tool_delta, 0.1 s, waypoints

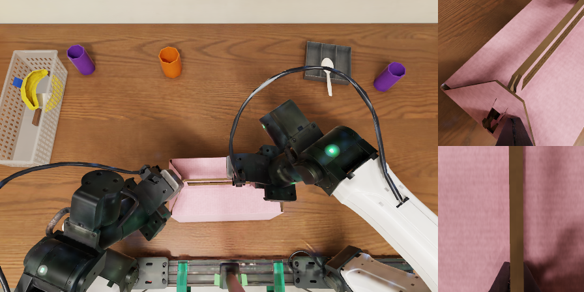R 80 601 128, -39 92 -2, -3 1 100, 6. L -92 584 102, 55 67 49, 66 0 -75, 0. Camera 788, 1 94 33, 100 -1 0

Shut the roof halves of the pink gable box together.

R501501500500500500496 L501500503499500501500
